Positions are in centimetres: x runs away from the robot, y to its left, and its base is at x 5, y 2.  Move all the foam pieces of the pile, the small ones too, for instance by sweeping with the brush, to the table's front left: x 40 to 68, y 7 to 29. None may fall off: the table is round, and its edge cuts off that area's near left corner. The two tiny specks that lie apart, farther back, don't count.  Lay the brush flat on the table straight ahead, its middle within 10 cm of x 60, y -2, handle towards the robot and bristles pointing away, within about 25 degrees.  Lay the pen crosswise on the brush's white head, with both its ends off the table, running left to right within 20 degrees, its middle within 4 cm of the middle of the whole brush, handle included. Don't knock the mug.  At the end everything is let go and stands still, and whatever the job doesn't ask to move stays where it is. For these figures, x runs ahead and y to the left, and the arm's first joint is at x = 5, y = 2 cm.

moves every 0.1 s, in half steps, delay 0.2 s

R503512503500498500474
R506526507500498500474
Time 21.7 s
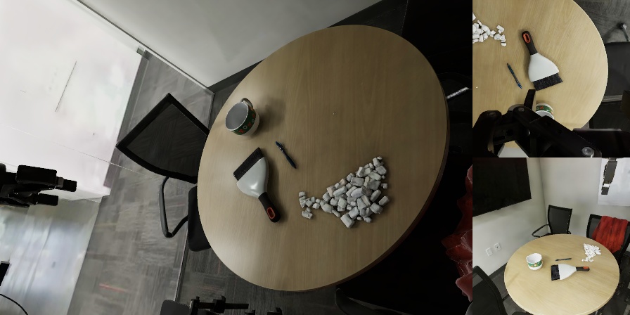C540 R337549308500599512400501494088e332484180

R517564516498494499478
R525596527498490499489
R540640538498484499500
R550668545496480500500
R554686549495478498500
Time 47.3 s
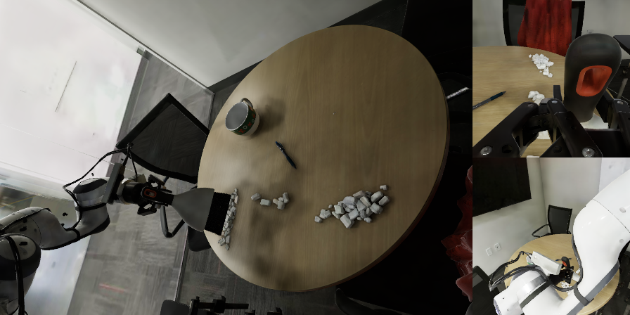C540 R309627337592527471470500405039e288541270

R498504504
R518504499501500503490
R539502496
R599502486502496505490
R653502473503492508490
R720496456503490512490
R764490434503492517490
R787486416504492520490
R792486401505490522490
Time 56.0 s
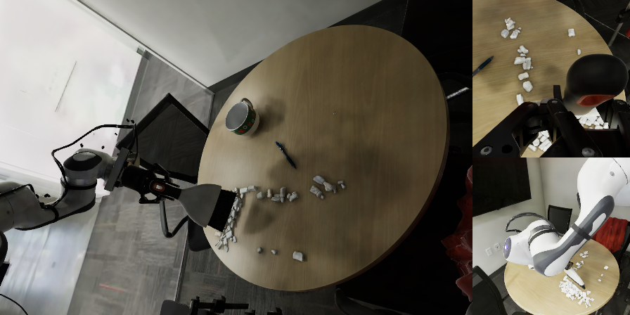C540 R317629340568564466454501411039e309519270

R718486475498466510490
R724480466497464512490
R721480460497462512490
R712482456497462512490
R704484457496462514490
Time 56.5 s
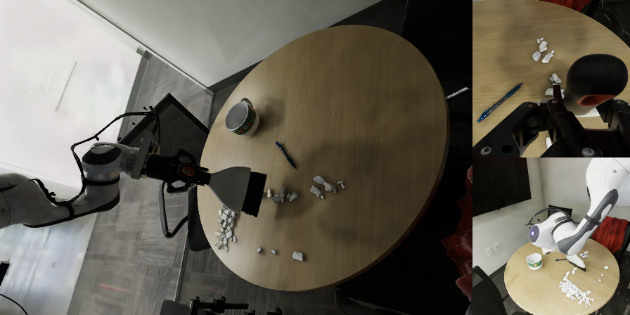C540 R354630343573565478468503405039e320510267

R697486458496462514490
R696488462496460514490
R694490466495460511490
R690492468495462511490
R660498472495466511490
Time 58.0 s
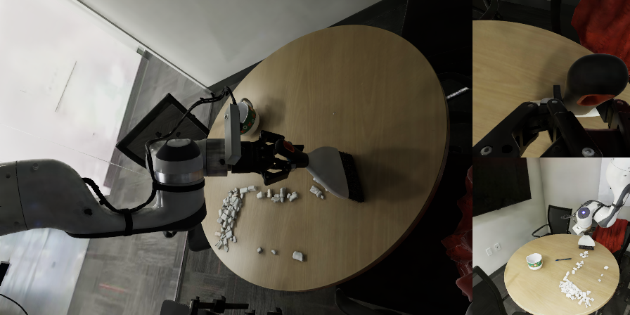C540 R424640336571570505508500400039e347506264

R344500470499490511490
R344496466498490510490
R348492461498492508490
R352488459498496508490
R354488458498498508490
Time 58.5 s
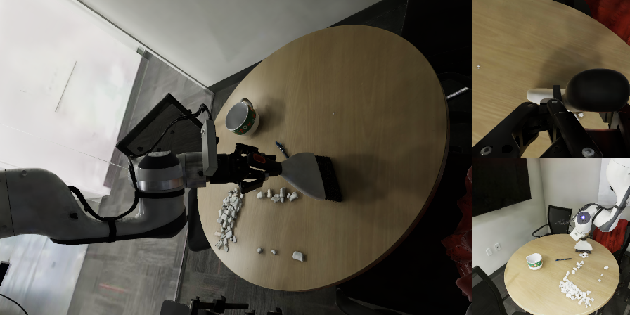C540 R402642337567573511515501401039e341503262

R356486458497500507490
R360486460497500507490
R361488463497502507490
R362488465497504507490
R364490471497506507490
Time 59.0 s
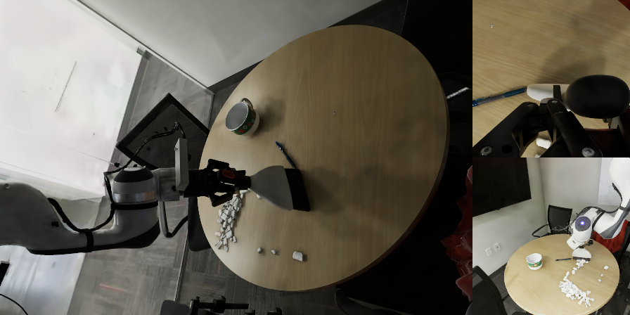C540 R373642335564576512518501402039e333499258

R365492473497506507490
R365494478497508507490
R364498484498508505490
R362500489499510506490
R363502492499510506490
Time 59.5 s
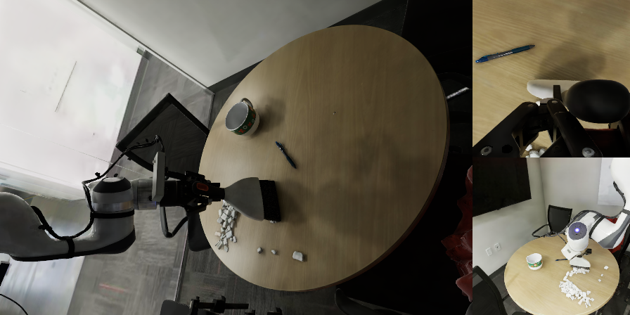C540 R350642334561579510515501401039e327498256

R367504492498512505490
R372506492498514505490
R404506493497512503490
R434506494497510503490
R468494494497506501490
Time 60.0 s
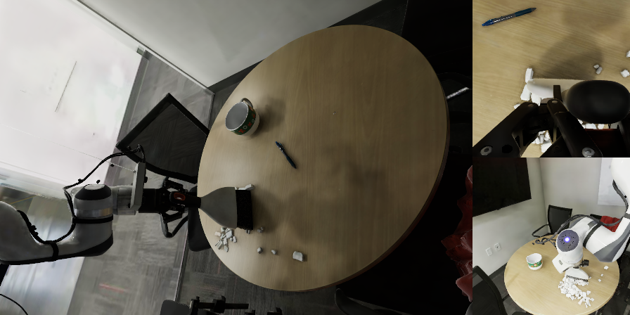C540 R325641333558581507509501400039e320499257

R488482492
R499442488
R501404483
R502408481
R502426481
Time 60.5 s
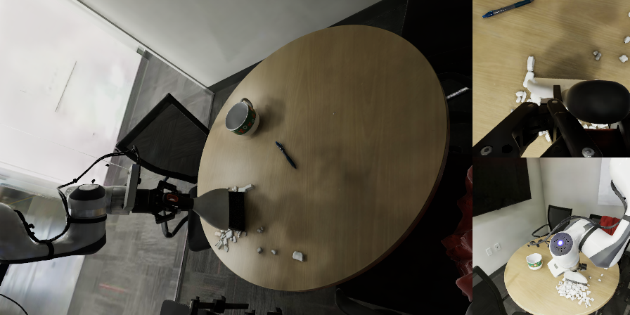C540 R319639334558582505506502400039e318500257

R505456476
R507482470493498501490
R507492470493498501490
R506492472493498501490
R506490478495498502490
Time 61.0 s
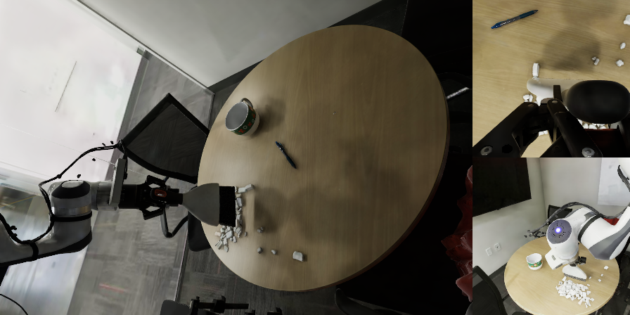C540 R319630335558581505505503400039e319496252

R504486486
R503488493
R501492498
hold
R497504501
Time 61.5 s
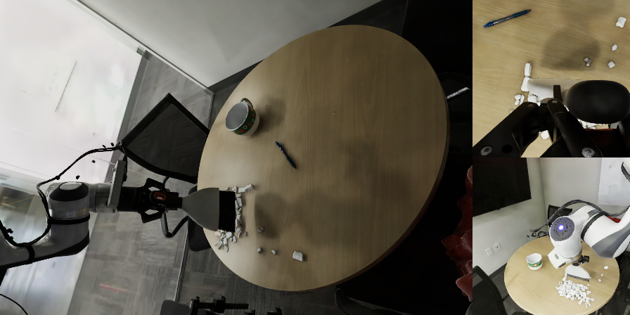C540 R320629332557582504506500400039e320494250

R499506502
R498506504
R498506504
R498506504
R498506504
R498506504
R498504504
R498504504
R498502505
R498502505
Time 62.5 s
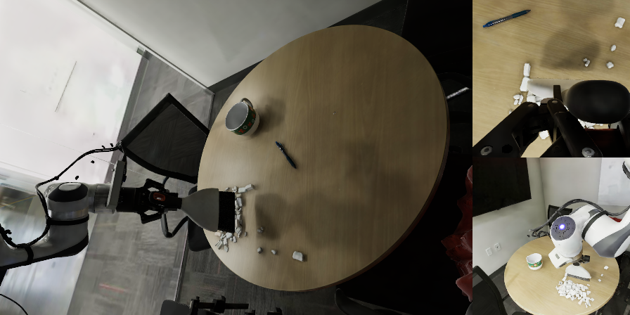C540 R320629331557582503506500400039e320494249

R498500505
R498500505
R498500505
hold
hold
hold
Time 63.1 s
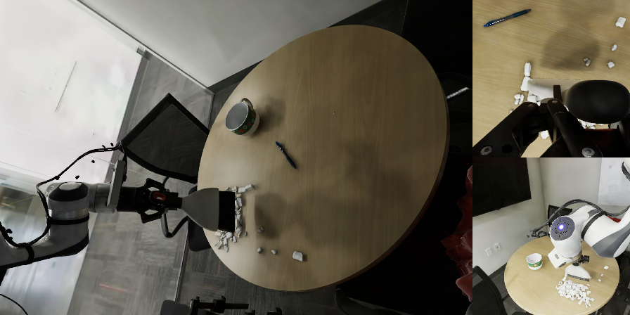C540 R319629332557582504506500400039e320494250

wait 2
R516498490
R532498484500504500490
R576496460500510504490
R617494437501516507490
R655490412501520512490
R673484397504522515490
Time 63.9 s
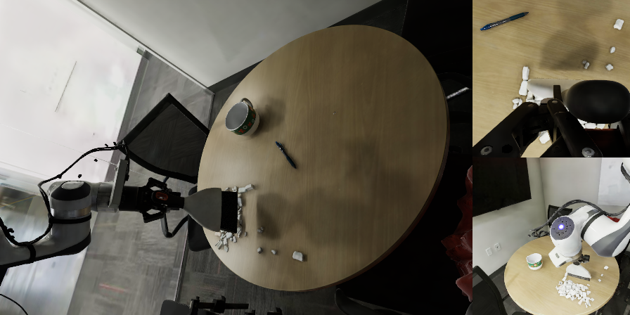C540 R324630330557582501503499400039e322494249

R679478388506520516490
R676476385506516516490
R671474385506514516490
R667476385506514516490
R658478390507514514490
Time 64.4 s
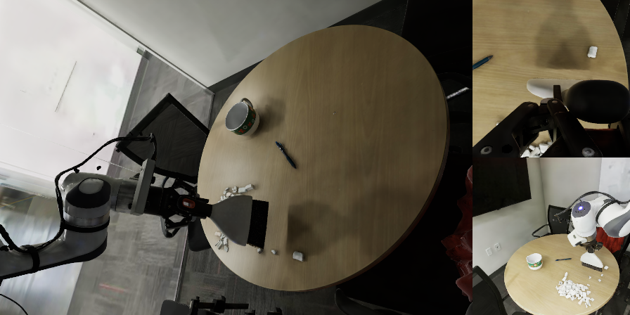C540 R357629315552585492485500401039e333488240

R652482394509514515490
R627494411508510512490
R603506424508506512490
R558534450507500510490
R523560469506496507490
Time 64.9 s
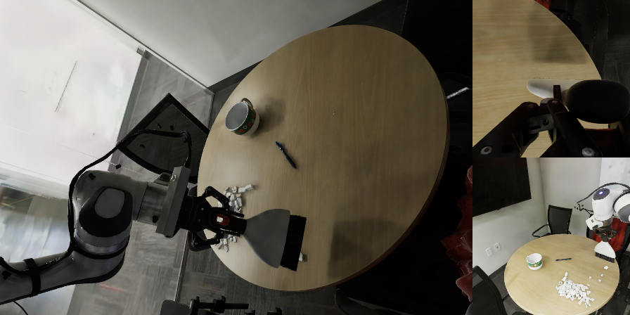C540 R388627298545589487470500405039e342484229

R499570484503494503490
R488572492503494503490
R469556506503498503490
R452536518503500503490
R424518536504502502490
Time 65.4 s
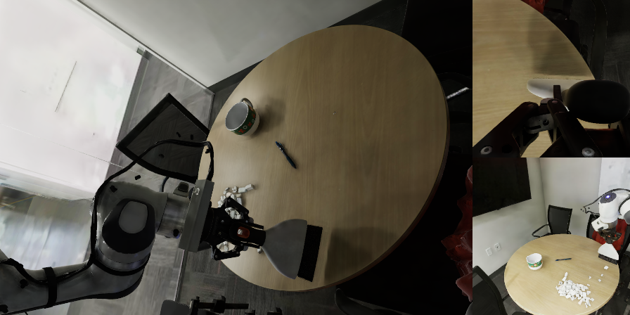C540 R393636292542590487470501405039e345485233

R398510550505504502490
R381506553503506503490
R378506550
R381504544499504502490
R383504539
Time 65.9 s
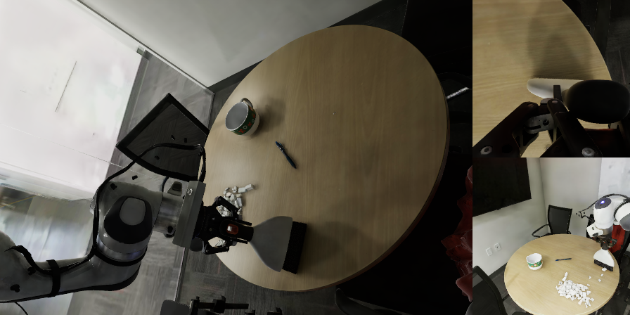C540 R378640299539591488468502405039e342487238

R385504535500500500490
R383504534501498503490
R383504534501496503490
R381504534499494502490
R381504534499492502490
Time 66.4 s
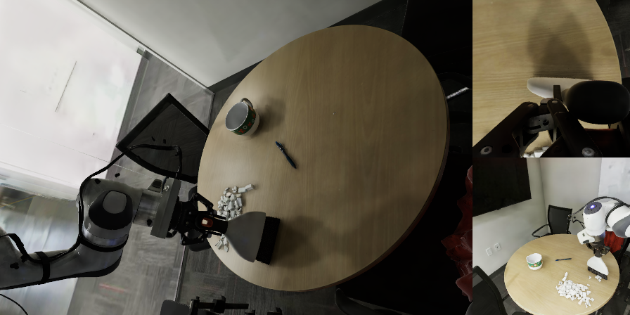C540 R356640307538592489468502405039e336488241

R381504534499490502490
R388506532499488502490
R398506530500488500490
R429504520498492499490
R457504511
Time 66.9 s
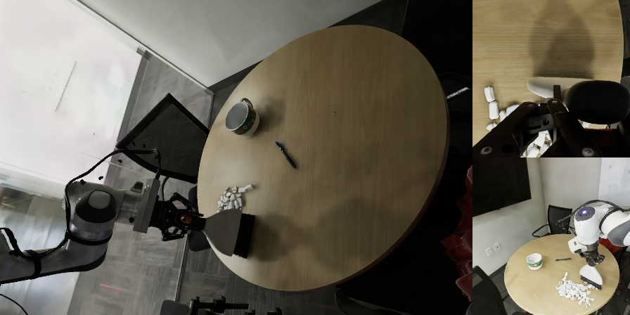C540 R334639314537593493475502403039e330489244

R480490504
R496476500
R501438494
R502402490
R503410488
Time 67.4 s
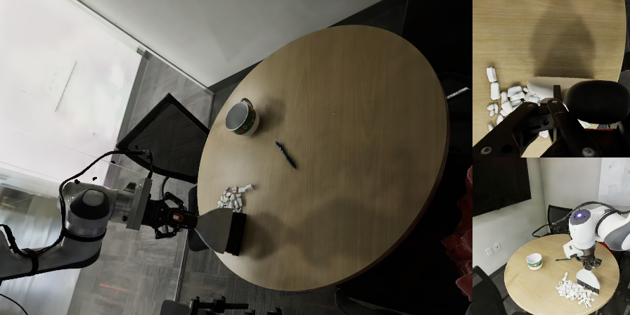C540 R327639317537593493477502403039e328490245

R504428486
R505458485
R506482478
R506492478497494501490
R506494478497494501490
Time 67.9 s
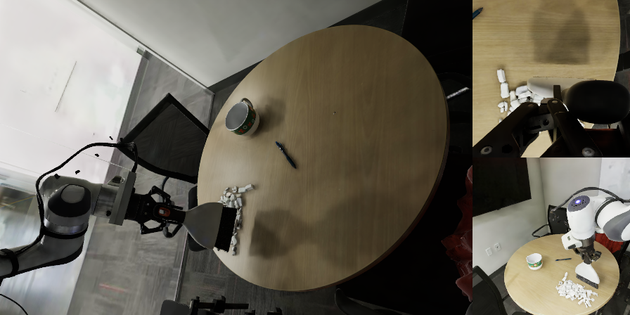C540 R326628318537593494475503403039e328487238

R506492483
R504490491
R502492496
R502494501
hold
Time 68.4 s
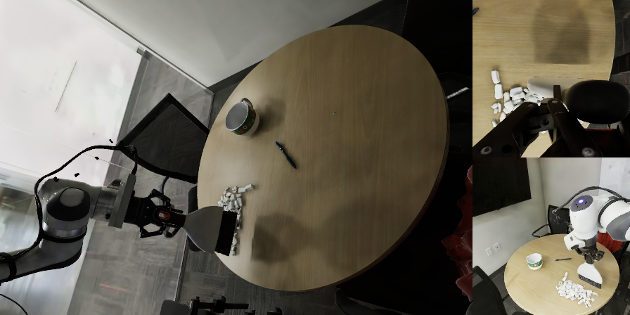C540 R327627315537592493478502403039e329486236

R499502502
R498504504
R498506504
R498504504
R498504504
R498504504
R498504504
R498504504
R498504504
R498504504
R498504504
R498504504
R498502504
hold
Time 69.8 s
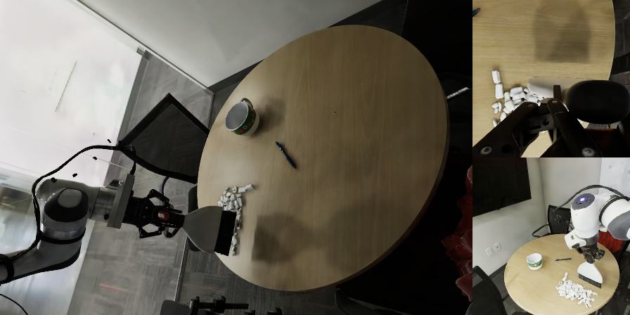C540 R327627315537593494478502402039e329485235

hold
hold
hold
hold
hold
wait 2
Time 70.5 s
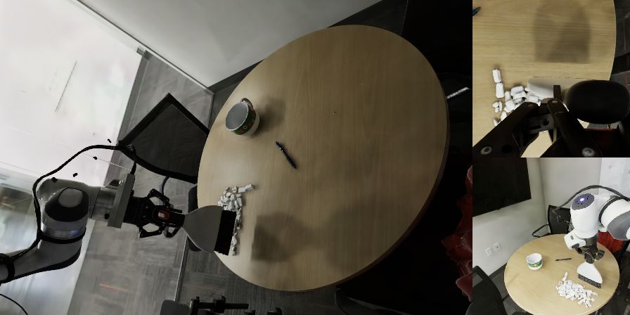C540 R327627315537593494478502402039e329486236

hold
R511500514498498499490
R521500527498494499490
R549498566499482497490
R575498600500470496490
R600498636501460494490
R615500656501454494490
R612504655499456493490
R603508646499458493490
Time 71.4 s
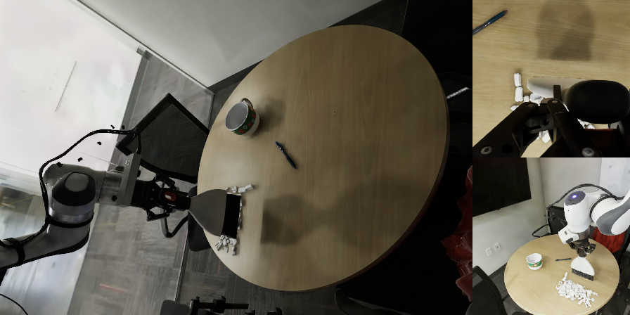C540 R337625329538593499490503401039e331488241

R576532616499464493490
R553552590498470495490
R530570555500480496490
R514576533500486496490
R499562517500490496490
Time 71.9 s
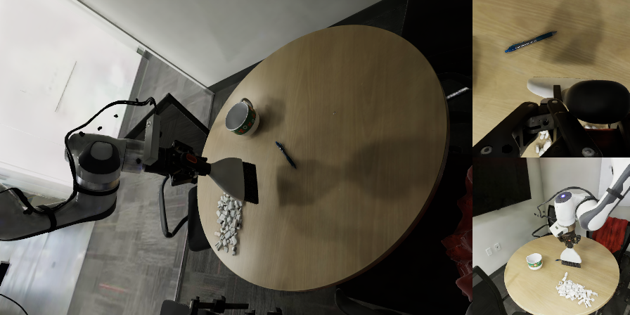C540 R353629350539592506510502401039e335495254

R489544510502494496490
R458520505
R428504502504498500490
R407498497
R396498492
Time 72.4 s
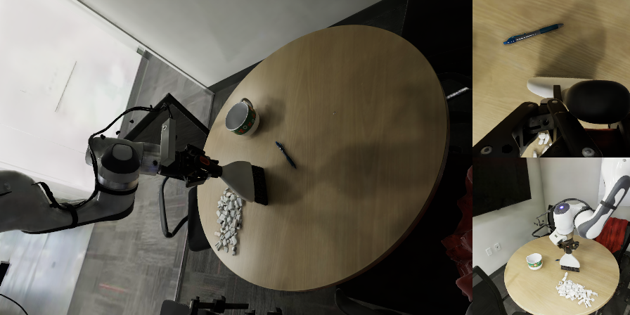C540 R351639352538592506514501401039e335501261

R424496487
R456496486
R482482487
R494468489
R498436490
